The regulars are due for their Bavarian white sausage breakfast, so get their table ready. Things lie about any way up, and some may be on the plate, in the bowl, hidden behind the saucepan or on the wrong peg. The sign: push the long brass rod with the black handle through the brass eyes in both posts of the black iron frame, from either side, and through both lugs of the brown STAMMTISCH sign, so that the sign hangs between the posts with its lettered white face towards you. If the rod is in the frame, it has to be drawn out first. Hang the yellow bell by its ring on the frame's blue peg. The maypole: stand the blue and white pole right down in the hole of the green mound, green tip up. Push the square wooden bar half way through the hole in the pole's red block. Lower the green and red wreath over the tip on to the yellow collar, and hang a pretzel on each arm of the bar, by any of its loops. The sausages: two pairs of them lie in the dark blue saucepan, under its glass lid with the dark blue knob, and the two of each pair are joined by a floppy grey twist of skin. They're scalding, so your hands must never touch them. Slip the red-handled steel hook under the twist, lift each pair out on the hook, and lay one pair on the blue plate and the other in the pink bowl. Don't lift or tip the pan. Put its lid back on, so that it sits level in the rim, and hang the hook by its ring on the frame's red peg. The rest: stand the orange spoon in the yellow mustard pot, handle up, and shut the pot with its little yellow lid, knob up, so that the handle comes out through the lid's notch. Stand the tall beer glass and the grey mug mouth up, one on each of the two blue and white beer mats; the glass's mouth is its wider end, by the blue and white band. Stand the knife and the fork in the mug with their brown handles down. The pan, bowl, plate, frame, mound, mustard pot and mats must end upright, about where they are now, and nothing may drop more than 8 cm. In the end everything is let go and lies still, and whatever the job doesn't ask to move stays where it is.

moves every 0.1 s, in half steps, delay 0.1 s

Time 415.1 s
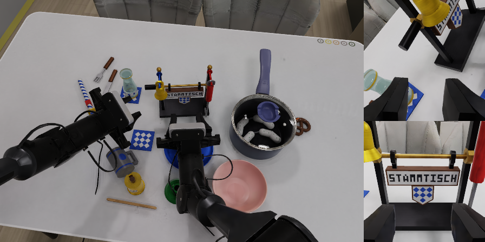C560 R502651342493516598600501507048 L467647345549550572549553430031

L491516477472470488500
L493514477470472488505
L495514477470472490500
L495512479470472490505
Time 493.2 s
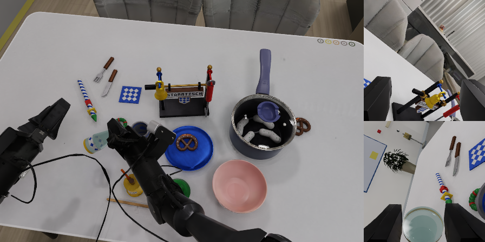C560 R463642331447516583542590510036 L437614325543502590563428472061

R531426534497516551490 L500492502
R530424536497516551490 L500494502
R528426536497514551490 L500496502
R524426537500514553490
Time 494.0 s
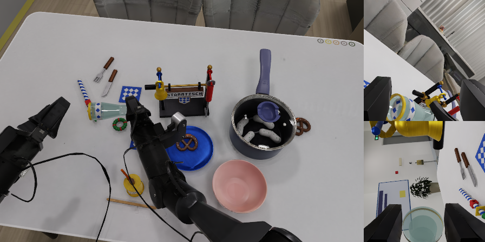C560 R470636341458509590492599486036 L437614326542502591564428472061

R487432518499502551490
R479432507499500551490
R469430496502498552490
R459434486501498550490
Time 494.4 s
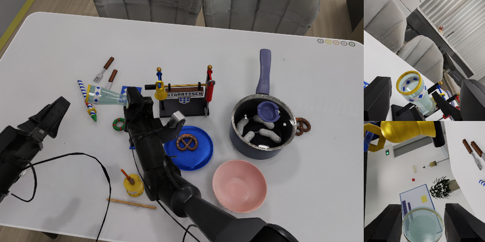C560 R468634344461506592465591479036 L437613326543501591564428471061

R452436479505496546490
R465438481509498533490
R473438484512498527490
R478438485513500520490
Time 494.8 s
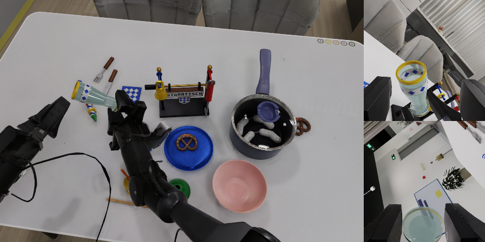C560 R460634341459504591447580473036 L437613326543501591564428471061

R482438488515500520490
R484438490516500516490
R484438488516500514490
R484438488516500512490
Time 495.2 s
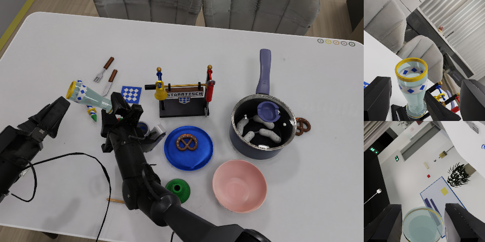C560 R458634340460503592441575472036 L437613326543501591564428471061

R486438488516500512490
R488438490518498512490
R491440491518498510490
R493438493517500508490
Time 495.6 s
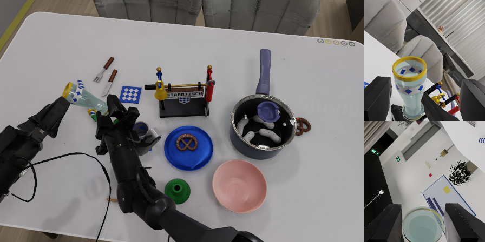C560 R455634338460502592438573471036 L437613326543501591564428471061

R495438495519500505490
R497436494519500505490
R499436496519500503490
R500438498519500503490
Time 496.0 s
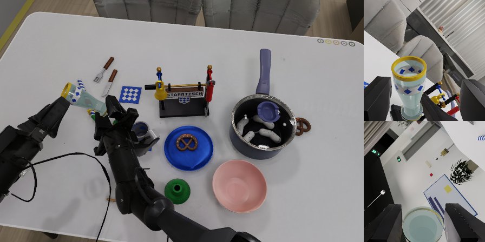C560 R455634338460502592436571471036 L437613326543501591564428471061

R499438496519500503490
R499444496516500502490
R499456496512498500490
R497470496508498501490
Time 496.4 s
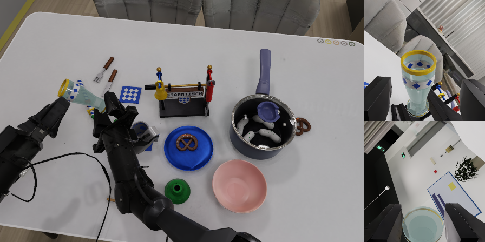C560 R455630338460497592436572475036 L437613326543501591564428471061

R500484498
hold
hold
hold
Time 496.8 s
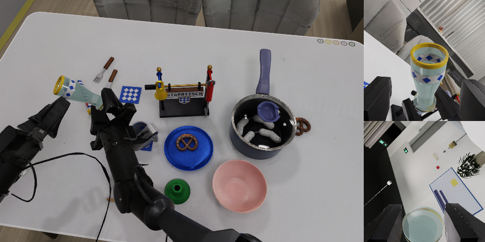C560 R454626338460494591436573477036 L437613326543501591564428471061

hold
L509500517
L517502532500500502500
L515502534
L513504532
L510506529
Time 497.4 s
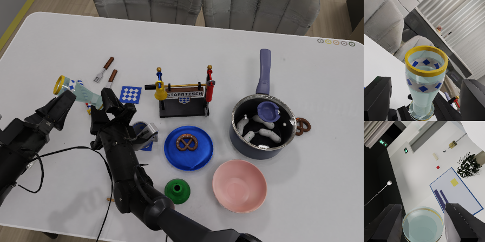C560 R454626338460494591436573477036 L440613330543500590563428470061

L510506525
L509506521
L509504517
L506502513501500506500
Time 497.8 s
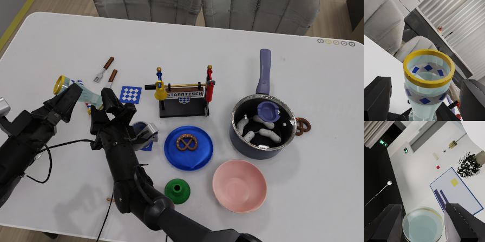C560 R454626338460494591435573476036 L442613334543501590563428471061

L506500513501500506500
L508500513
L508500511
L503500506
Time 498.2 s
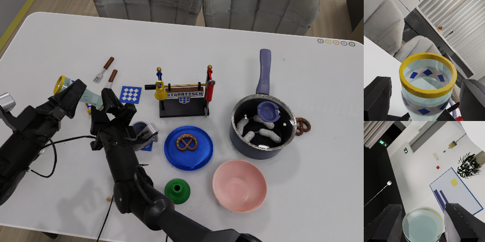C560 R454626338460494591436573476036 L444613337543501590564429471061

hold
hold
hold
L500500500501500504460
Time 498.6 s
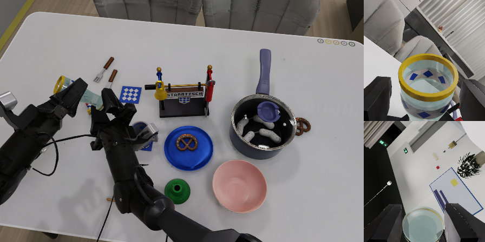C560 R454626338460494591436573476036 L444614337543501590564429471061

L500498500501500504460
L500498500500500502460
L500498498500500502460
L500498498500500502460
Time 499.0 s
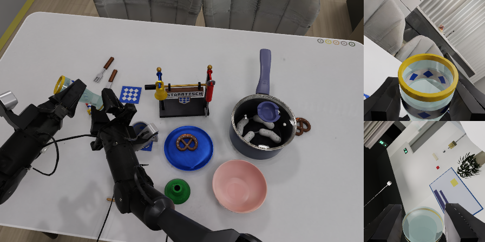C560 R454627338460494591435573476036 L444614337543502590564429471042

L500498498500500502460
hold
hold
hold
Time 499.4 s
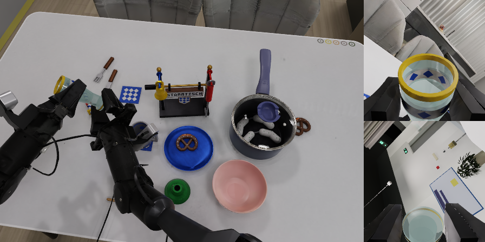C560 R454627338460494591435572476036 L444614337543502590565429471042

hold
hold
R498502500502500498516
R498500500502500498516
R500500500500500498513
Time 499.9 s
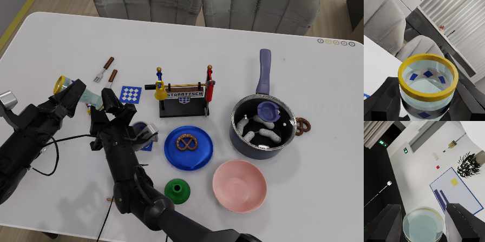C560 R454626338459494591435573476043 L444614337543503590565430471042

L502496500
R498506502 L502494500
R498508502 L502494500
R498508500 L502494500
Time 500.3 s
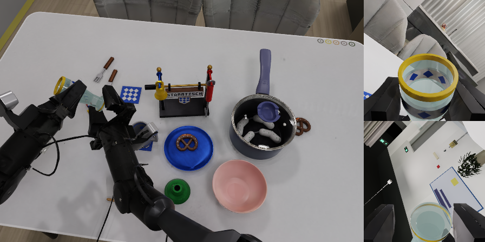C560 R454625338459493591436573477050 L444614337542503590566430472042

R498508500 L502496500
R506512485
R512514472
R523520450
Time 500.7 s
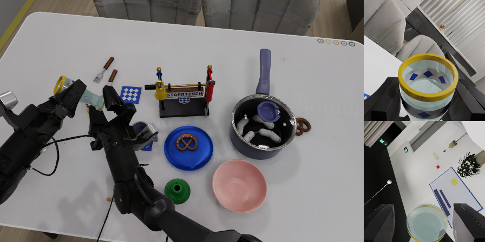C560 R455626337459494591436573476050 L444614337543502590565430471042

R529518435
R529504453503500493500 L504508512501500506490
R525492476504500487500 L509514523500502512490
R527478494507498477500 L518526540502502524490
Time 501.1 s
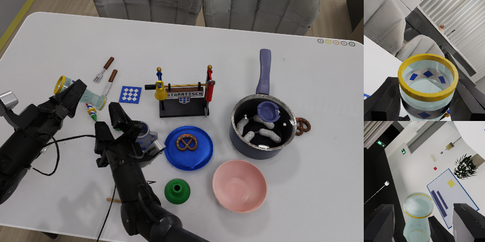C560 R458628328459495591438574476050 L444614338543503590566431471042

R536474501509498466500 L524532553501504532490
R545476503508498458500 L529542562502504540490
R549476503507498454500 L530546568500504544490
R535490503505498465500 L524534551501504534490
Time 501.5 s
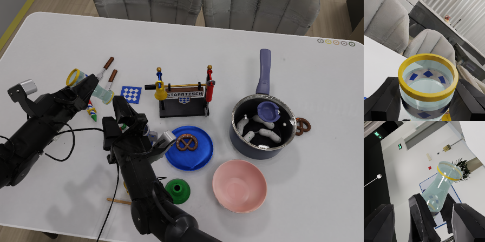C560 R464620328457497590451585479050 L448619347544509589575442468042

R536492501505498463500 L522532551503502534490
R540490500506496459500 L525534557503504536490
R535498501503498465500 L521524545505504532490
R538494500505498465500 L521526549503502532490
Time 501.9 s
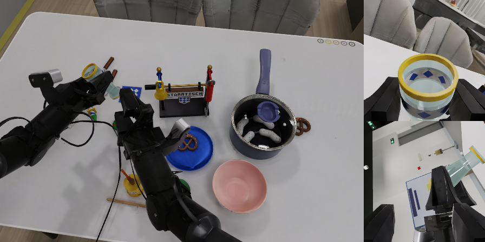C560 R470614328454501589468593483050 L451627356545516588584458465042

R542494500506498461500 L524528555505504536490
R536502501503498467500 L521520545504502530490
R536502501503498467500 L519522548505502532490
R536504501503498467500 L522522555505502536490
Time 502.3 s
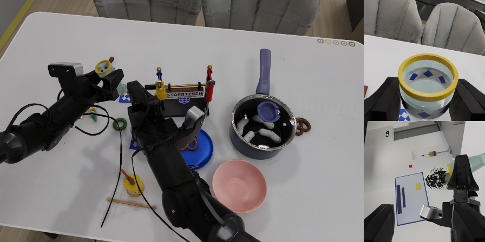C560 R477609327453504588484598487050 L455634364544523587589473463042

R529510502500500474500 L519510544506502529490
R525512502501500478500 L516508540506504527490
R523514503499500480500 L516504538506504525490
R519518503498502484500 L513496530505502521490
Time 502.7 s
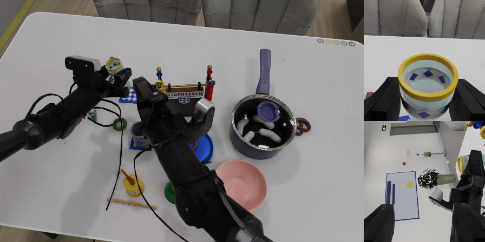C560 R481605327452506587497600491050 L458640372541529586591488460042

R515520504496502488500 L514494524507504521490
R511524506497502490500 L513490522507504519490
R511528506495502493500 L511482517506502513490
R509528507493502495500 L505484509505500507490
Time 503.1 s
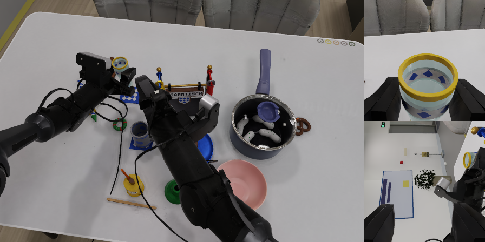C560 R483603327452507587503600493050 L459645377540532586591498458042

R505528507493502495500 L505484503505500503490
R503528508493502497500 L502484502506500501490
R505528507493502497500 L504482501506500501490
R505526507494502499500 L504478499508500499490
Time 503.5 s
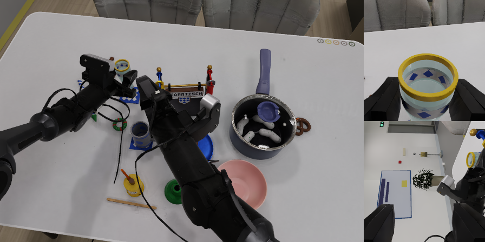C560 R483604327452508587504600493050 L459648377539534585591500458042

R503524506494502499500 L504478499508500499490
R501522504 L506478499508502499490
R501518504 L506478497506502501490
R498514502 L505474495
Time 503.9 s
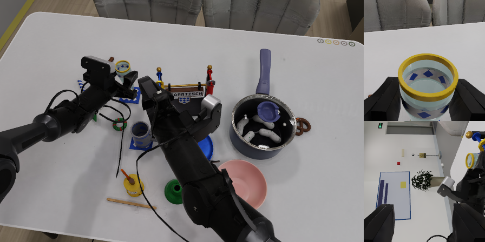C560 R484605327453509588504600492050 L460650378539533586591500458042

R500508502 L503470495
L503468495
L503468495
L503468495
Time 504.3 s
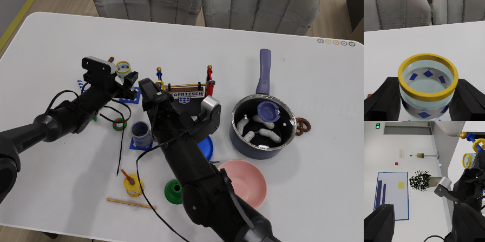C560 R484607327453511588505599490050 L460650378539533586591501458042

L504470497
L504474497
L502484498
L500494500
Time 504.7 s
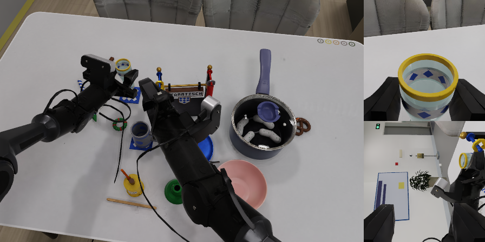C560 R484607327453511588504599490050 L460647378540531586590502457042

hold
hold
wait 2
L498520498496498499490
L496534499493498497490
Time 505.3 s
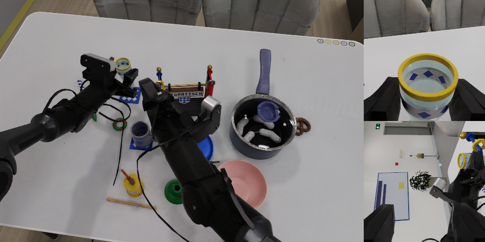C560 R484607327453511588504599490050 L460646377540531586590502457042

L496540499493498497490
L498544498
L500538500
L500532500
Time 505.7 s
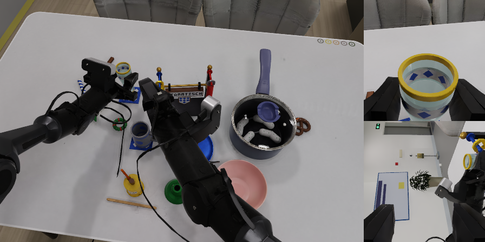C560 R484607327453511588504599490050 L460651377539533586591499459042

L500526500
L502524500
L502520500
L502520500
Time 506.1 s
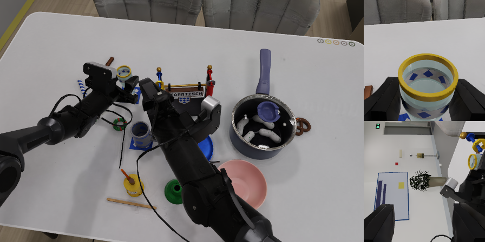C560 R484607327453511588504599490050 L460654377539533586591499459042

L502522502
L502518502
L502512502
L502506502
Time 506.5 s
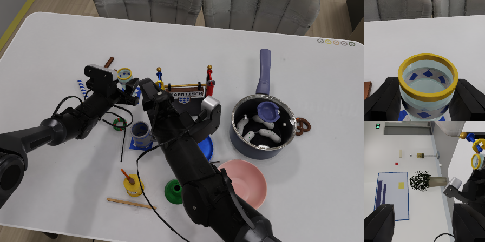C560 R484607327453511588504599490050 L460657377539534586591499459042

hold
hold
hold
hold
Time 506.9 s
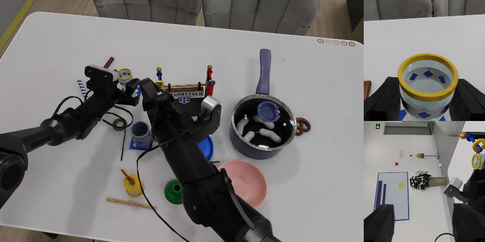C560 R484607327453511588504599490050 L460657377539534586591499459042

hold
hold
hold
hold
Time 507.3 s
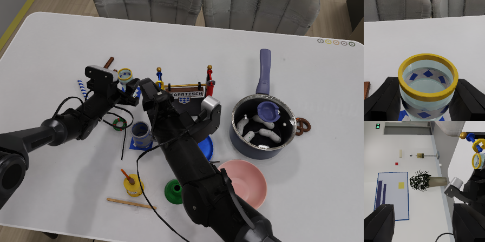C560 R484607327453511588504599490050 L460657377539533586591499459042

L500502500500500502518
L500502500500500502518
L500500500498500502515
hold
hold
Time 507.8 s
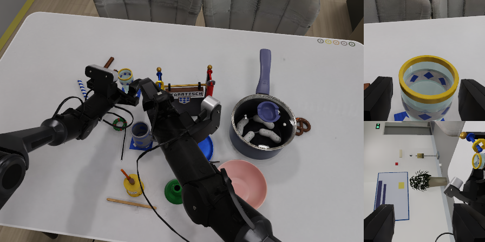C560 R484607327453511588504599490050 L460657377540532586591500458059

L498506498
L500504498
hold
hold
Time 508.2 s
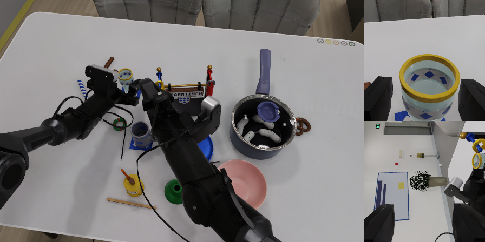C560 R484607327453511588504599490050 L460657377539533586591500459059

L491496481
L485490464
L473486441
L467482430500500500500
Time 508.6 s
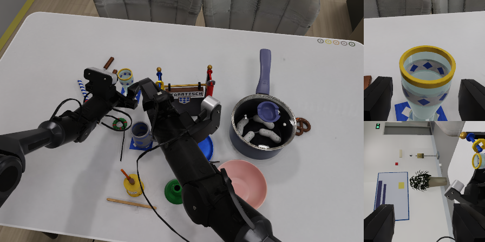C560 R484607327453511588504599490050 L459657374539535585591499458059

L463484443496498499500
L462492461490494499500
L452496475480490499500
L441502480470486500500
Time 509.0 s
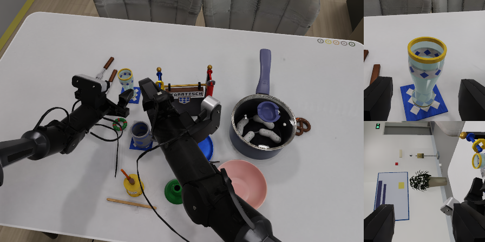C560 R484607327453511588504599490050 L454653365538537585591498460059

L430510488462478502500
L423516497458472502500
L429516510462466504492
L432514516467462507492
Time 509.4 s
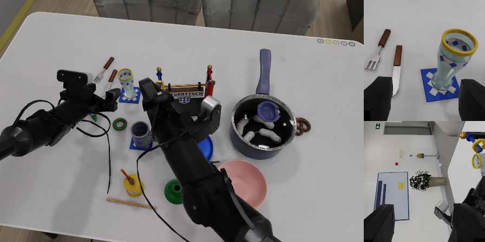C560 R484607327453511588504599490050 L445652364529552580596491472057

L440518515469460511491
L447520512469458511495
L449530508471454510493
L448538504474452514495
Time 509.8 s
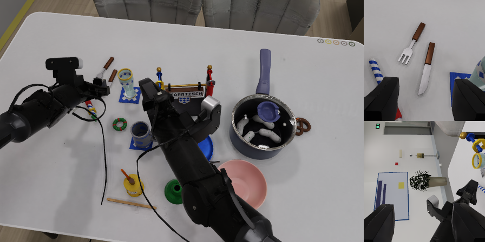C560 R484607327453511588504599490050 L436651368510563577599491495046

L441544499481452519493
L436546493485450522495
L446536492489464520500
L446532490493468521500
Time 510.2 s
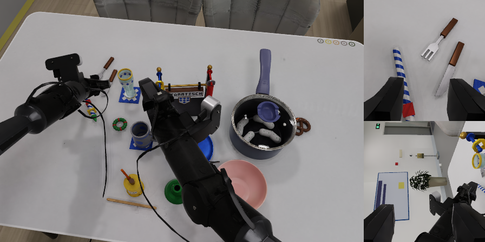C560 R484607327453511588504599490050 L431655370490569572598494519038

L444530488495468523500
L444530488498466525500
L444526488498468525500
L446522488498472527500
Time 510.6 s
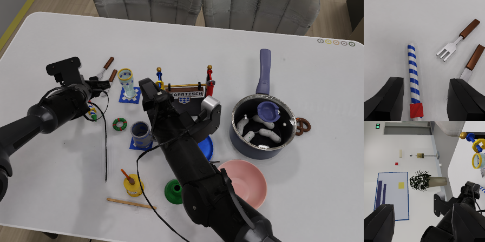C560 R484607327453511588504599490050 L429658370479569569595497532038

L445518486498474527500
L447512486498478527500
L447510486500478524500
L447510486500476526500
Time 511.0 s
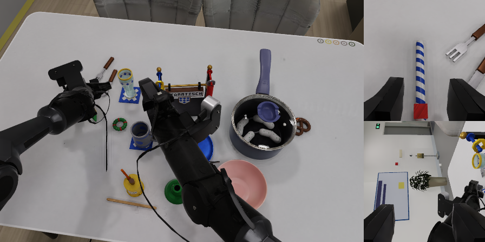C560 R484607327453511588504599490050 L427661369471568568592498540038

L450508487500478526500
L452504487498480527500
L452500487498484525500
L452498487498488525500
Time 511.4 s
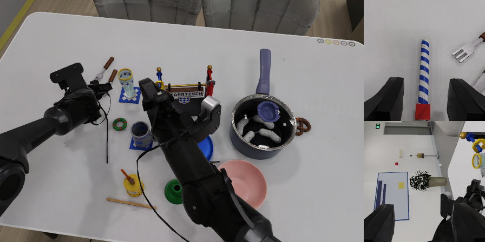C560 R484607327453511588504599490050 L426663369467567567589499546038

L454498487498488525500
L454498487496490525500
L454498487496490525500
L454498487496490525500
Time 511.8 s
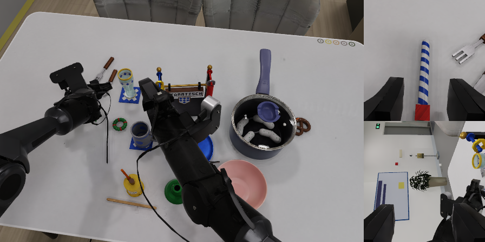C560 R484607327453511588504599490050 L426662369466566567589499546038

L458498486497490521500
L466498487496490517500
L472500488498492512500
L480502491497494508500
